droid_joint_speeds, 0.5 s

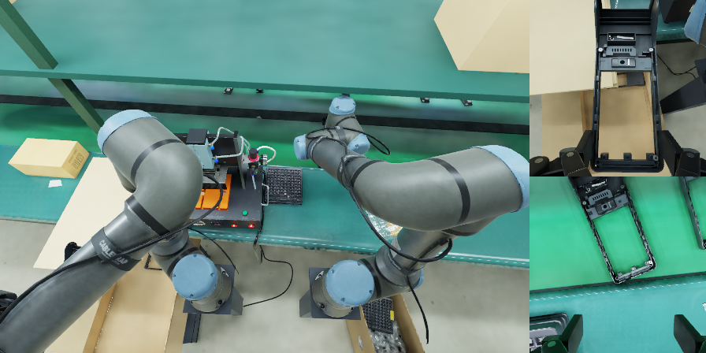R joints -74 -99 -118 -52 90 25, 503 -215 83, 5 -2 -100, -17 -99 1, 88. L joints 49 -76 -110 -103 77 150, -95 554 252, 41 -6 -91, -15 -99 0, 70. Camera -126 1 953, 53 4 -85, 4 -100 -2

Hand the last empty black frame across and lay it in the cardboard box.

[-0.10, -0.53, 0.66, -0.21, 0.03, -0.72, 0.00, 0.22, -0.35, -0.35, 0.69, 0.00, 0.00, 0.54]
